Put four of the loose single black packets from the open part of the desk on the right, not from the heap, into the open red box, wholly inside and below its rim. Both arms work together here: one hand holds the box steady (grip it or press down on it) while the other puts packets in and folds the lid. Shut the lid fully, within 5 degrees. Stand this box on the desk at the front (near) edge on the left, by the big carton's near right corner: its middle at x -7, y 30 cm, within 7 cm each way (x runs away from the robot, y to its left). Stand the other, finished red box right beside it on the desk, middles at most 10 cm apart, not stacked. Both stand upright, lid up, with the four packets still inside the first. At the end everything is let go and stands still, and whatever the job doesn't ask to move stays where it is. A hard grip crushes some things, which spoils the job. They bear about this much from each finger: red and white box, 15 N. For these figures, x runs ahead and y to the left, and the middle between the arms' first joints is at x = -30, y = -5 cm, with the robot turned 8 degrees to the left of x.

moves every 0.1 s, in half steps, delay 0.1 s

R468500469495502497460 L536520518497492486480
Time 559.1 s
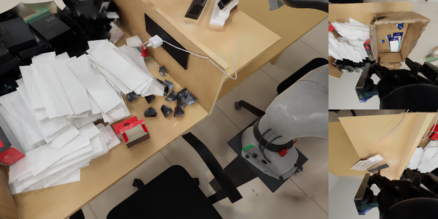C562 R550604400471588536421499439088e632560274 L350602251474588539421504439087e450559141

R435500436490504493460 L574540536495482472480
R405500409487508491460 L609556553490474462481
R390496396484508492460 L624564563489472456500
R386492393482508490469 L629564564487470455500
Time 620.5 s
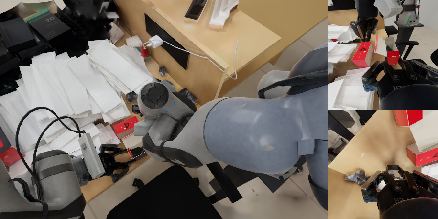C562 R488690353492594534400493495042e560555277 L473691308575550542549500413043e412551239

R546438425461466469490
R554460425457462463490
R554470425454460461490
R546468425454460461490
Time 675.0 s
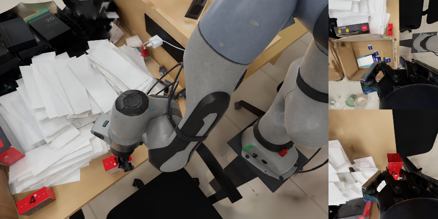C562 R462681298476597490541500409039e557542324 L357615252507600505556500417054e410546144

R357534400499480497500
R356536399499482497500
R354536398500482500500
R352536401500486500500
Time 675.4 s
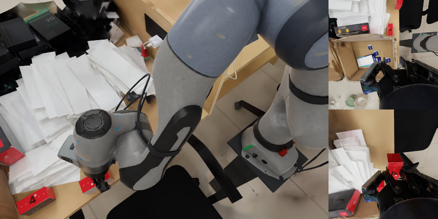C562 R445680282478597486551499414039e546549322 L357615252507600505556500417054e410546144

R352536404503488499500e393608458
R350538412503492499500e397616452
R348540418504494501500
R361546434
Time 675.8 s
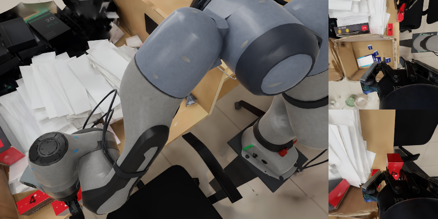C562 R427680267480597484556498417039e534560317 L358615252507600505556500417054e410546144

R375552449
R404560471
R427564486
R448566498
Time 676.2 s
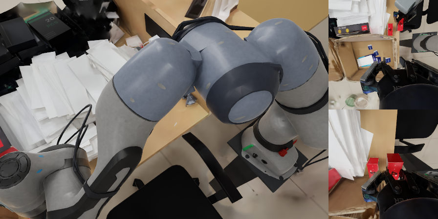C562 R413682258480597483557497418039e526571312 L358615252507600505556500417054e410546144

R460566502506500502500
R469554506506500502500
R476546508508498503500
R479538510508498503500
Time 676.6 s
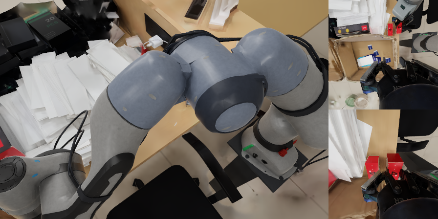C562 R410686256481596482556496418039e522577311 L358615252507600505556500417054e410546144

R482534509508498503500
R483534510509498501500
R483534510509498501500
R486532507506500502500
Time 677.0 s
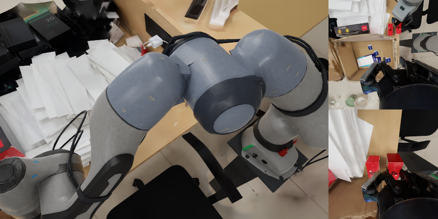C562 R409687257480597483557497418039e522578311 L358615252507600505556500417054e410546144

R488524504
R493514500
R496504499
hold
